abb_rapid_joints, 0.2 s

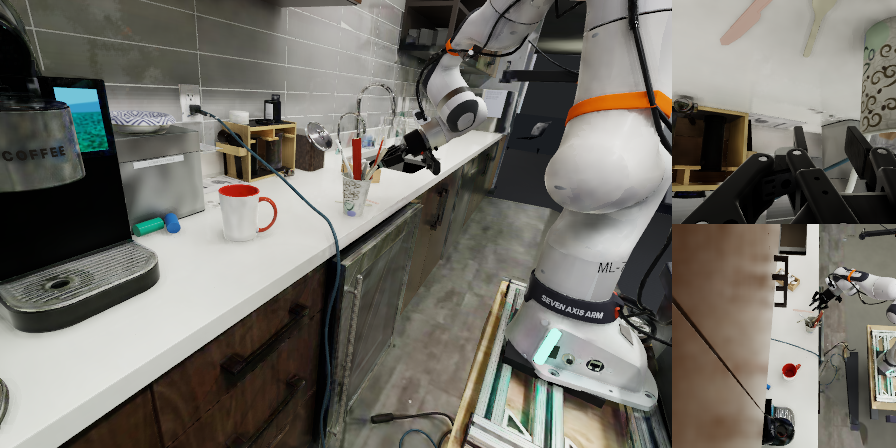R joints -23 11 -23 -127 79 119 -133, 525 -280 327, 70 43 -57, -53 85 -2, 35. Camera 91 629 554, 47 -78 -40, -83 -55 9
MoveAbsJ [-22.9,11.0,-22.8,-126.9,78.7,118.8,-132.8], vmax, fine, tool0;
g_MoveTo 34.6;

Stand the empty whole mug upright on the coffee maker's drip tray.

MoveAbsJ [-22.2,0.6,-23.3,-128.0,69.7,118.9,-121.1], vmax, fine, tool0;
g_MoveTo 34.2;
